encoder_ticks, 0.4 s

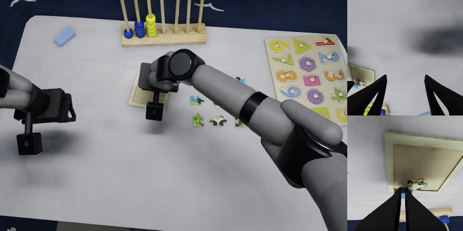R joints -47 -1 -61 -59 -69 -27 -62, 518 78 32, 27 0 -96, 12 99 3, 6. L joints -36 70 -34 -97 -63 -75 -33, 381 311 124, -1 -17 -98, 0 98 -17, 60. Camera 163 34 777, 33 1 -94, 1 -100 -1
1508,2040,1355,1371,1267,1738,1340,6,1634,2846,1661,944,1335,1190,1676,60

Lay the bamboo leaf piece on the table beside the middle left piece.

1485,2218,1350,1281,1235,1638,1452,1,1634,2846,1661,944,1335,1190,1676,60
